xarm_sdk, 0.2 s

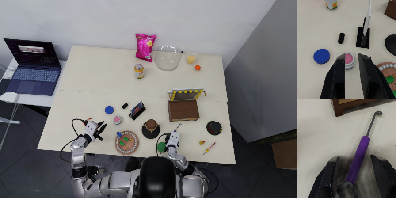R 257 -105 12, 79 -11 -61, -15 -99 -2, 41. L 257 283 173, 77 -48 -42, -52 -85 0, 16. Camera 56 42 1001, 40 2 -92, 7 -100 1
right.set_servo_cartesian([256.9, -104.8, 12.0, -178.3, -52.4, -10.1])
right.set_gripper_position(419)
left.set_servo_cartesian([257.0, 283.5, 173.4, 179.7, -65.2, -31.2])
left.set_gripper_position(162)

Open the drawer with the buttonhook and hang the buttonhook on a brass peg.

right.set_servo_cartesian([262.2, -110.6, 9.1, -180.1, -52.8, -9.0])
right.set_gripper_position(430)
left.set_servo_cartesian([257.0, 283.4, 173.4, 179.5, -65.2, -31.0])
left.set_gripper_position(180)
